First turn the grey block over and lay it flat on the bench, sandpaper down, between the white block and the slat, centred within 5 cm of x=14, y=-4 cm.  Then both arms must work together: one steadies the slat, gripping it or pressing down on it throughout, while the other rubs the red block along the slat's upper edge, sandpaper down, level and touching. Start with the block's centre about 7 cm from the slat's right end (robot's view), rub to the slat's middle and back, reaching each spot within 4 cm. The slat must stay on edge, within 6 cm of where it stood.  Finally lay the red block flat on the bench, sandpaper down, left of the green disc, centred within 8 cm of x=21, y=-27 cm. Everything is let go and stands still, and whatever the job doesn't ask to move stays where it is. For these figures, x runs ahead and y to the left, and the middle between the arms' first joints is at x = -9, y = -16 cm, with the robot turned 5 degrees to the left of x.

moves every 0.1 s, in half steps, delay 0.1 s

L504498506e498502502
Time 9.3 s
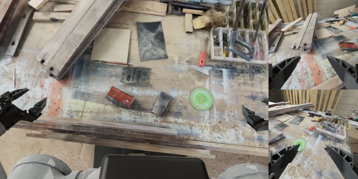C573 R614664289473558577594498534079e581642182 L409665299533559574591502458079e431640185

L517492525506502496500e495506510
L535484552512504493500e489512521
L554476575515506491500e482516533
L571468590517506487500e478520543
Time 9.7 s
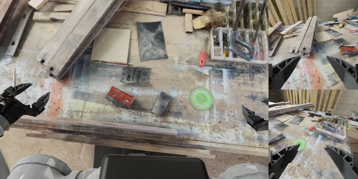C573 R614664289473558577594498534079e581642182 L414663308536552577590501457079e429642189

L589458601519508483500e475522553
L605452604519510483500e471522563
L617448604517512483500e468520570
L629448597513512481500e468516576
